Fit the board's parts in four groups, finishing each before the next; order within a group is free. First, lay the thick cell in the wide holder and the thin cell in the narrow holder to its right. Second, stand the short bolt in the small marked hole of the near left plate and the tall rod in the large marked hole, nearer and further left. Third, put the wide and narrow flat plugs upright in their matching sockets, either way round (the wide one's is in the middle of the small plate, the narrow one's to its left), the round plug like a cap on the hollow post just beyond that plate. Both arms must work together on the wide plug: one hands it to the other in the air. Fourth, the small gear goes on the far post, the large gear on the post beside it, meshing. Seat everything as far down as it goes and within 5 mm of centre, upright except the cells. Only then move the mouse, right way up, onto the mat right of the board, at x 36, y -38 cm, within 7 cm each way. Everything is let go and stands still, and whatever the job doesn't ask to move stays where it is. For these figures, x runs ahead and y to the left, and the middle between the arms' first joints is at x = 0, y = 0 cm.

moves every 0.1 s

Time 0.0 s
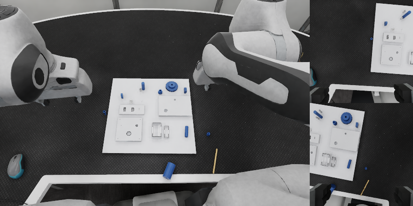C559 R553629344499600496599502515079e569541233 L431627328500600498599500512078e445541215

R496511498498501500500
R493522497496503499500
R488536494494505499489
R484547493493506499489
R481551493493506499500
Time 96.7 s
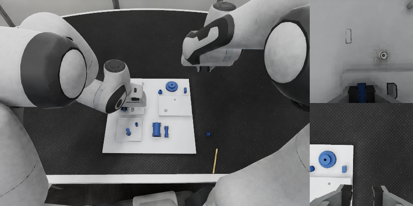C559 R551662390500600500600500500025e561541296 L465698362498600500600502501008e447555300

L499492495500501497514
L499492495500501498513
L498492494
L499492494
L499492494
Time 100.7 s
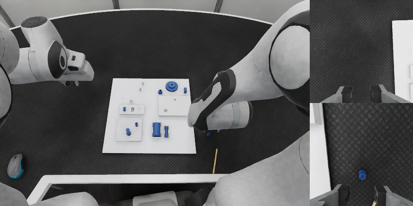C559 R557691333501598479600499500031e561540293 L417661369500600500600500500021e434540276

R501504499 L502505502
R501504500 L501503501
R501503500
R501503499
R501503499
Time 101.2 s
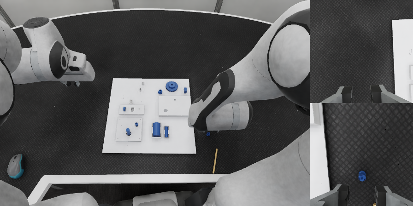C559 R558692333500598480600500500031e561540293 L417662370500600499600500499021e434541277

R501502499
hold
hold
hold
hold
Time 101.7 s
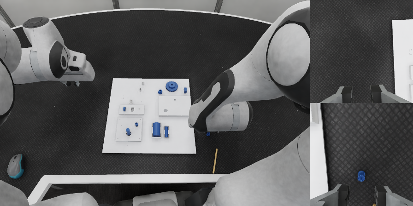C559 R558693333500598480600500500031e561540294 L417662370500600499600500500021e434541277

hold
hold
R499506500
R499511501
R499513500
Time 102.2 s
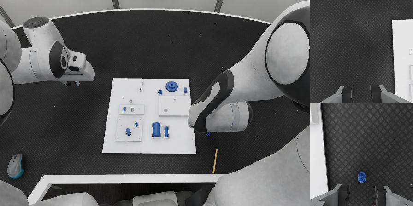C559 R558694333500598481600500500031e561541296 L417662370500600499600500500021e434541277

R499515500
R499514501
R500514502
R500510504
R500510505
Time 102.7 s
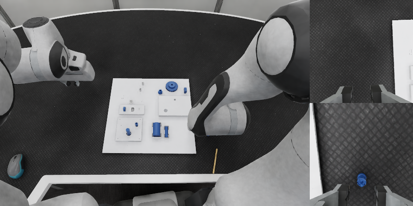C559 R558697332500598481600500500031e561543301 L417662370500600500600500500021e434541277

R499511505
R499509505
R499509505
R500508505
R500506505
